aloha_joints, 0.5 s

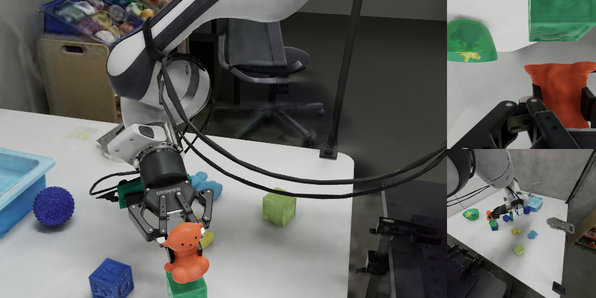R joints -34 59 26 -88 21 93 -141, 513 62 167, -49 77 -40, -85 -53 2, 38. Camera 333 551 644, 21 -84 -50, -97 -24 0
[-0.596, 1.029, 0.451, -1.533, 0.359, 1.618, -2.459, 0.44]

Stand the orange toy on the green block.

[-0.581, 1.102, 0.439, -1.461, 0.334, 1.617, -2.464, 0.00]
